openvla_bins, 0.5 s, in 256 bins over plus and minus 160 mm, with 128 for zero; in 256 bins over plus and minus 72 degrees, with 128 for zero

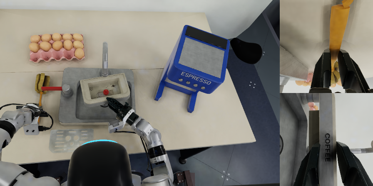R -120 31 806, -79 -59 17, 16 -46 -88, 21. L -410 65 849, -15 -5 99, -99 -3 -15, 11. Camera 858, 15 -44 -89

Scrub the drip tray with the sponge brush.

121 144 120 130 128 130 0 129 111 80 128 125 113 0
